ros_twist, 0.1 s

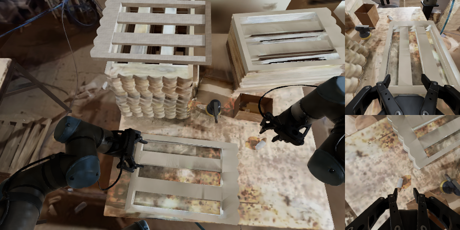R 447 -136 101, -8 20 -98, 54 83 12, 50. L 353 338 83, -3 -58 -81, -100 5 0, 87. Camera 194 203 829, 40 4 -91, 5 -100 -2

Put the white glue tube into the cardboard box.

right_twist: {linear: {x: -0.002, y: -0.007, z: -0.032}, angular: {x: -0.19, y: -0.04, z: -0.26}}
right_gripper: {position: 0.050}
left_twist: {linear: {x: 0.000, y: 0.000, z: 0.000}, angular: {x: 0.00, y: 0.00, z: 0.00}}
left_gripper: {position: 0.087}
